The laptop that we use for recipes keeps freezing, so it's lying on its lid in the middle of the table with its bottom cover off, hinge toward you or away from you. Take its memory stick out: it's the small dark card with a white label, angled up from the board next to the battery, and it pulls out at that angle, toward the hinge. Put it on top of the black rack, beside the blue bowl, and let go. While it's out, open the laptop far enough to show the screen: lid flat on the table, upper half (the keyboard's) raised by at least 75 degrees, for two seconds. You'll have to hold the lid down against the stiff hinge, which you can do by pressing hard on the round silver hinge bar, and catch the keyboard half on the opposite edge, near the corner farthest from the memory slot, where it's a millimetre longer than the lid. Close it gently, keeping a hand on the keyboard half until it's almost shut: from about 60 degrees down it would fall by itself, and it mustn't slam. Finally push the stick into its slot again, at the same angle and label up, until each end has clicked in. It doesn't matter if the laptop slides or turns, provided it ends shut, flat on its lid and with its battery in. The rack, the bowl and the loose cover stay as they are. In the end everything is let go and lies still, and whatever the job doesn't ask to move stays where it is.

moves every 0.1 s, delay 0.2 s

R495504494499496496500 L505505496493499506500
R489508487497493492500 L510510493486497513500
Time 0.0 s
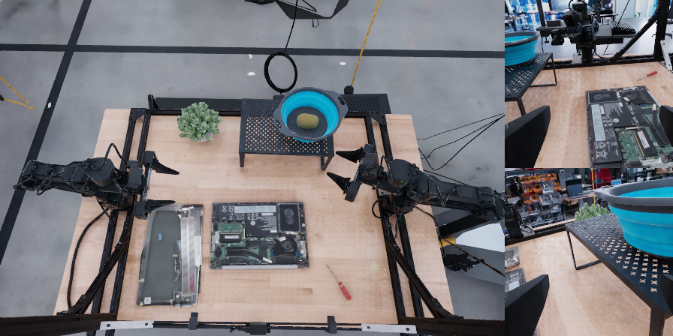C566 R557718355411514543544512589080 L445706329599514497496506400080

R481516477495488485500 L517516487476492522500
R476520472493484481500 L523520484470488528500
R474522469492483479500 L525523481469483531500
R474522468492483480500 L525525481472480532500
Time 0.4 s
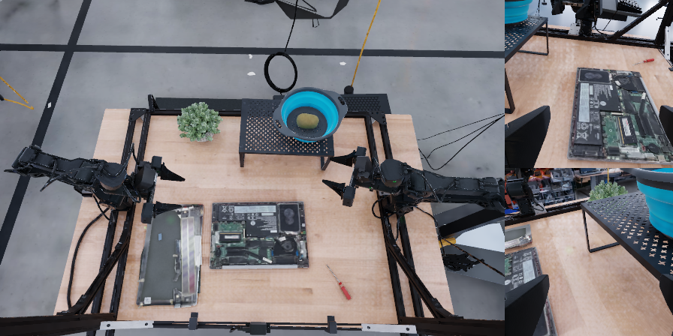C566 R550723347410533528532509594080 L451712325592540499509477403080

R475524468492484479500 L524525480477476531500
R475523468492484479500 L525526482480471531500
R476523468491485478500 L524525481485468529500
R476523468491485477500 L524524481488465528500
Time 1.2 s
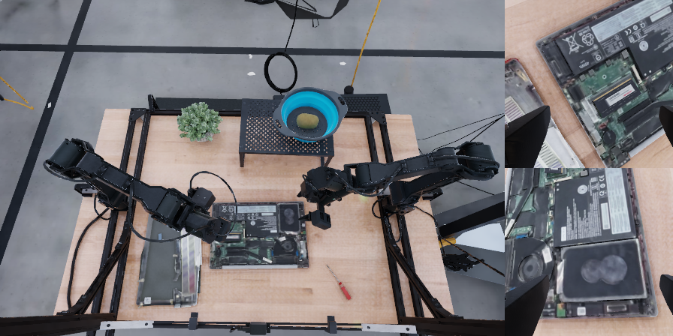C566 R531743321445581481501524597080 L470735309525595522593483467080

R492507491 L522521482508476512500
R497502498 L521518484503490504500
L513509491
L504502497
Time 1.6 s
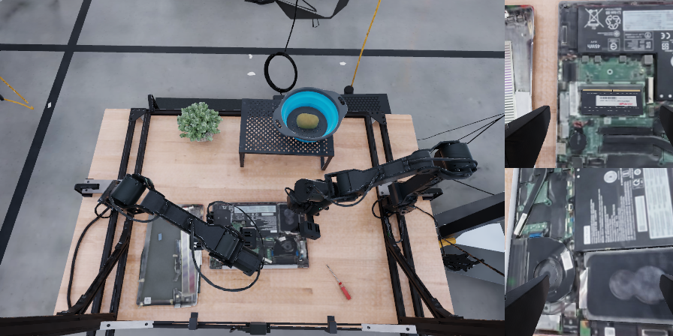C566 R527746316449583479500525597080 L479744303497593536600503502080

hold
hold
hold
hold
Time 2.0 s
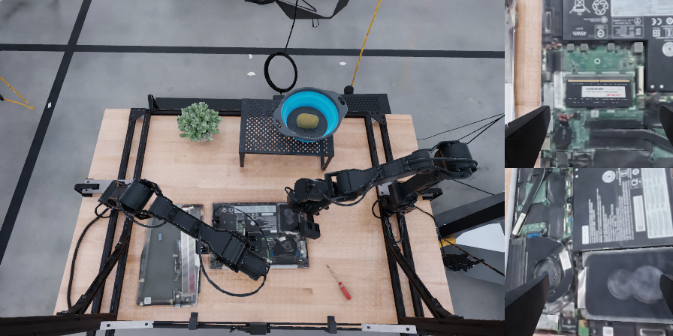C566 R527746316449583479500525597080 L480745302497593535600502502080

R501509499 L499508501499501499500
R502517499500500501500 L497515501498501499500
R501518500 L497521503
R500515500 L499520505
R500510500 L500517506
R500507500 L500515505
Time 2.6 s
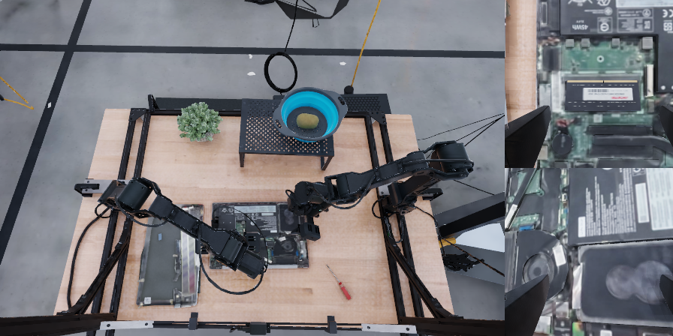C566 R528752316448582478499525597080 L479751303498594534600502502080

R500505501 L500511503
R500505501 L500508502
R502506501 L500505502500500500492
R504506501 L500503501500500500492
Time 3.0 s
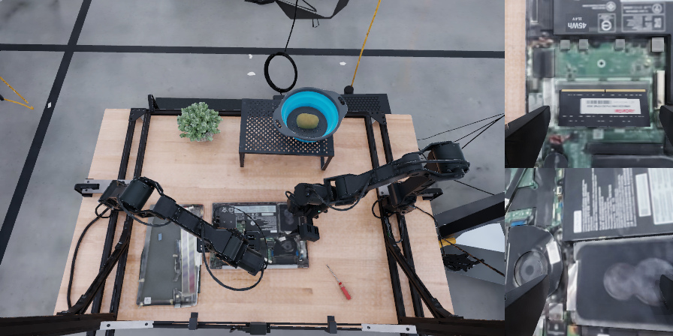C566 R528755316448582478499525597080 L479756304498594533600501502080

R507509501 L499502501500500500480
R509511502 L499500500500500500484
R510512502 L499500500500500500488
R511513502 L499500500500501500489
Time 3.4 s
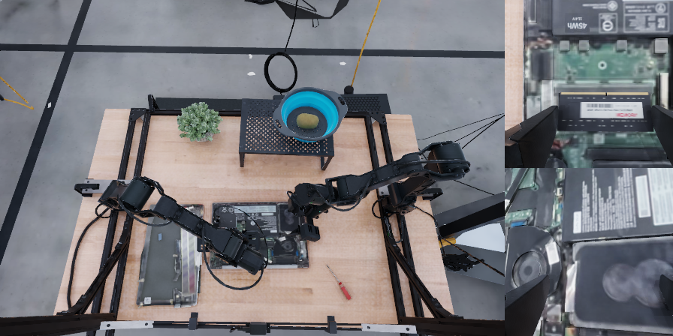C566 R528755316444580478498525597080 L479757304498594533600501502067

R508510502 L500501499500501500489
R507508501501500497500 L500500499
R506507501501500497500 L501498496
R507508501500500497500 L500498494
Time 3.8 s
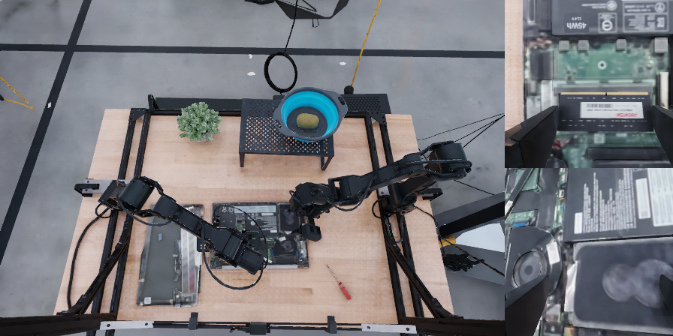C566 R528755316442578477496525597079 L479757304499594533600501501067

R507508501500501497500 L500497492
R506507502500501497500 L500497492
R502502500500501497500 L500494491
R497497500500500497500 L500490489
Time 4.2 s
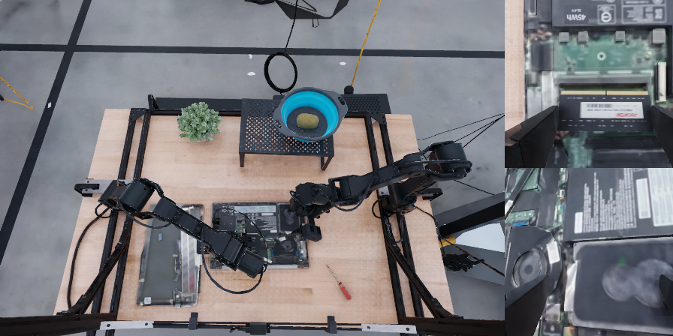C566 R528755316442578478496525597079 L479756302499594533600501501067

R496494499500500496500 L500482487
R495491499 L499477486
R497494500 L500484491
R498497500 L500495497
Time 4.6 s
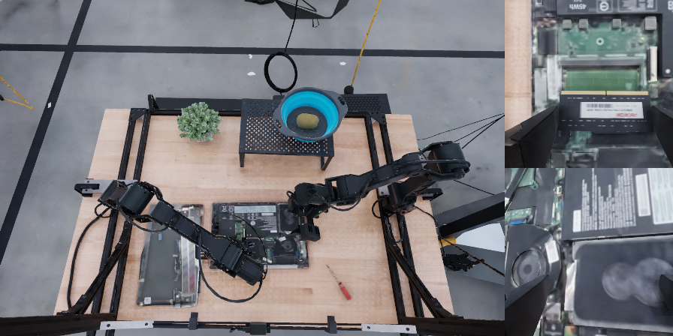C566 R528754316448583478499525597080 L479750297499594534600501501067

hold
hold
hold
hold
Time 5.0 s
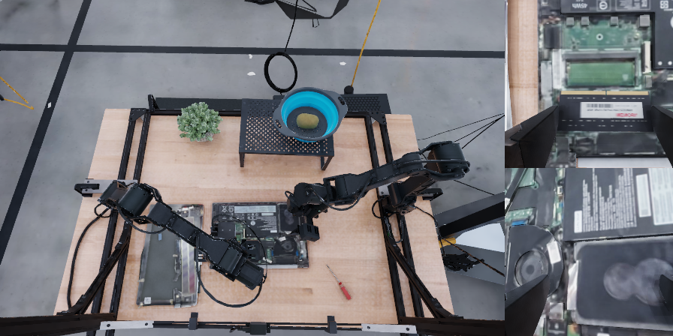C566 R528754316448583478499525597080 L479748296499594534600501501067

hold
L504494514501501500490
L508488527502502499490
L514480548505505497490
L519473561508507495490
L521470567511508496490
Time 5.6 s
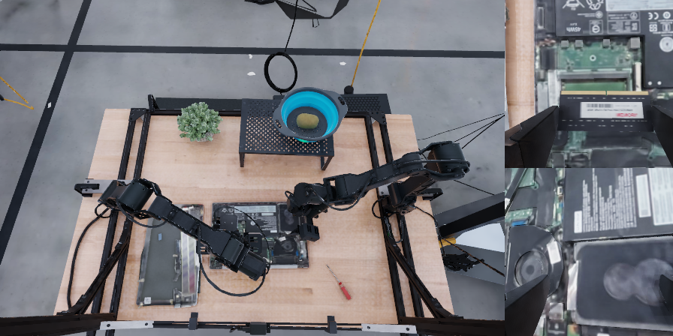C566 R528754316448583478499525597080 L482744306501593536600500498067

L521469567512508497490
L520469566513506499490
L521468567514505499490
L520468567513504501490
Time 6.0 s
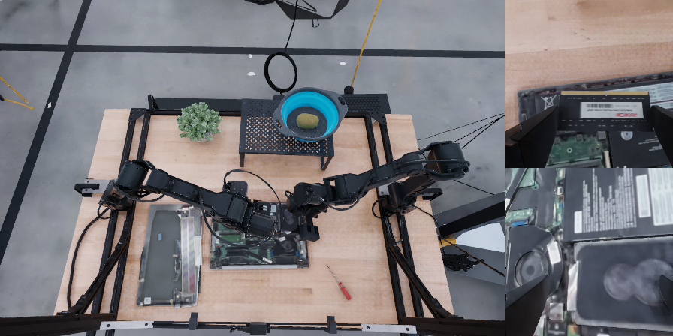C566 R528754316448583478499525597080 L491732333509587549599497487067

L519470566512502503490
L515476551507501502490
L511482537
L505492517
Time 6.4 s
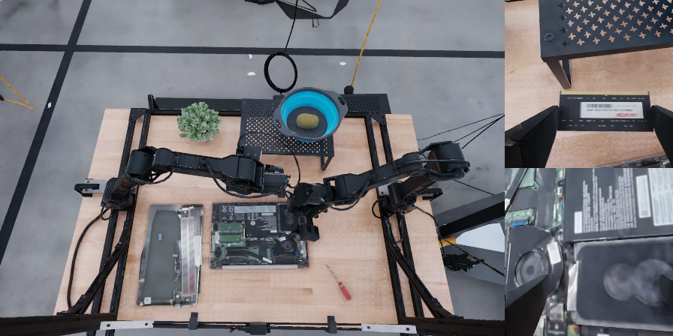C566 R528754316448583478499525597080 L499720358509579561599502483067

L502497505
hold
hold
hold
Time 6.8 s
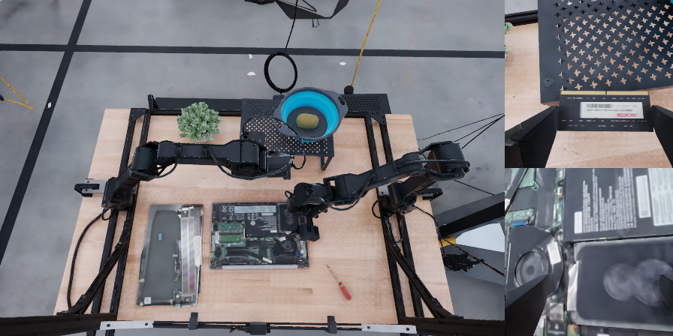C566 R528754316448583478499525597080 L500719362509579561598502483067

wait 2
L503502508
L505503516
L505508524
L505512527
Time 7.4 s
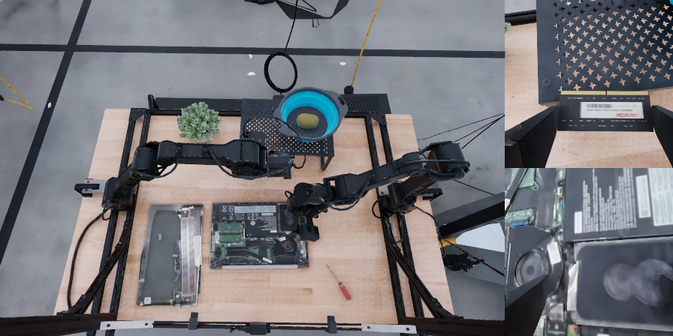C566 R528754316448583478499525597080 L501719365509579561599501483067

L504514522
L503512515
L502509507
L501506505
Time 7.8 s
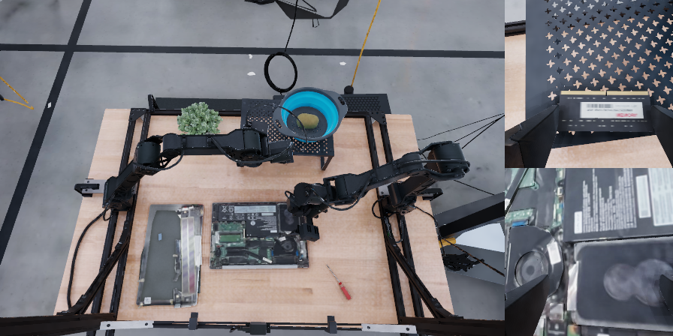C566 R528754316448583478499525597080 L503724374509579561599501483067

L500503503500500500514
hold
L500500500500500501507
hold
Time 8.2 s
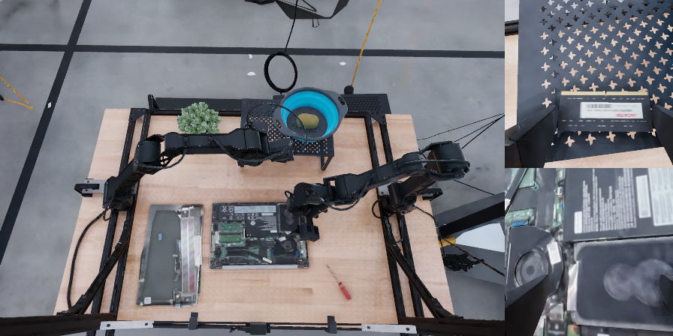C566 R528754316448583478499525597080 L503726375509579561599501483078

hold
hold
hold
hold
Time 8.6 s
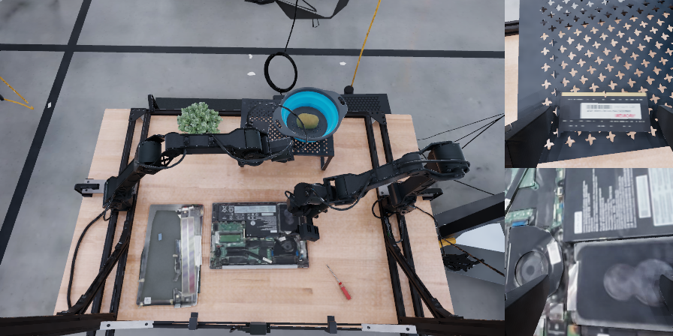C566 R528754316448583478499525597080 L503726375509579560599502483077

L499496496501500499500
L498492492502500497500
L496486488
L497480485
L499478465500504501500
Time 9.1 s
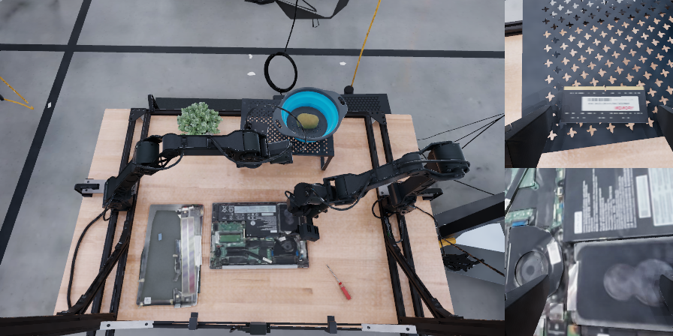C566 R528754316448583478499525597080 L503722371511578562599500483077

L501478446500507502500
R501498506 L503488434501518506480
R500495510499500499500 L502497433501527510480
R500492519497499497500 L502511435502531512472
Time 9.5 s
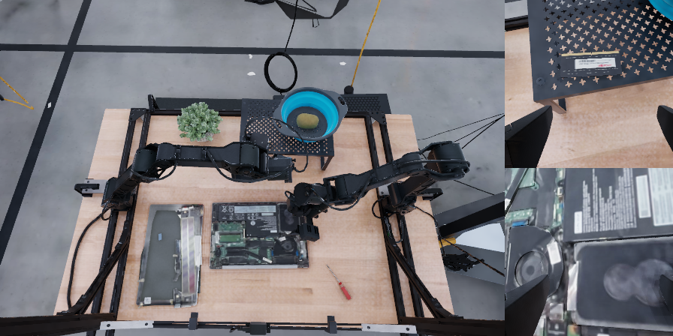C566 R528754316448583479499525597080 L502715353515578561596503472069

R500490524496499496500 L503518435502532511482
R500497525496499496500 L503525438503531510474
R499506523495499497500 L503529439504532511483
R499511515496499498500 L502532441504532510475
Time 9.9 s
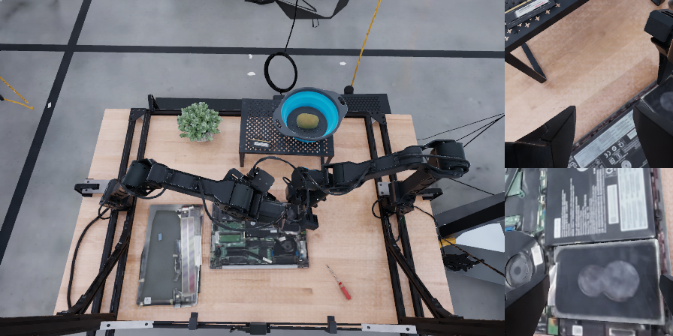C566 R528751325452584474500529596080 L504721327528580553573518434034

R500512509 L502535441505532510483
R500507502 L502537442506532510489
R501503501 L501537442506532509500
L501538444505528508500
